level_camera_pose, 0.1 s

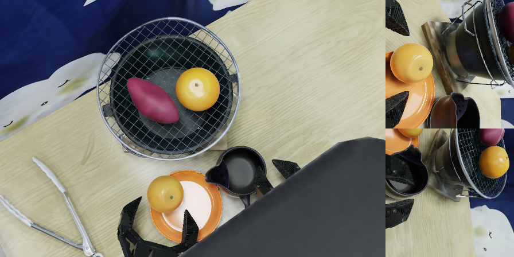R 144 889 65, -36 66 66, 91 8 42, 27. L -58 969 10, 13 52 84, 94 21 -28, 93. Camera 1007, 0 99 16, 100 0 0
R536722266464566566591508542027 L486742253513552584594521472093

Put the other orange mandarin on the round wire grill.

R538718264452563560587531537028 L487746259513552584594521473090
